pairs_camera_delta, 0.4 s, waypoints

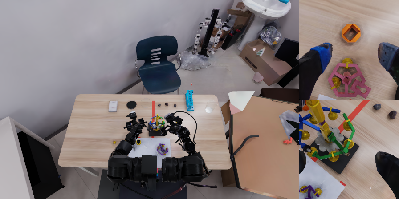R 106 153 1152, -41 -19 89, 81 -53 26, 80. L -111 168 1286, -17 -11 98, 96 -25 14, 57. Camera 1249, -2 -53 -85

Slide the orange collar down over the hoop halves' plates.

R: position x=+0 y=+0 z=+0 rotation rx=-0.1 ry=+0.0 rz=+0.1 grip=+1 | L: position x=-3 y=+4 z=+13 rotation rx=-0.1 ry=+0.0 rz=-0.3 grip=-1
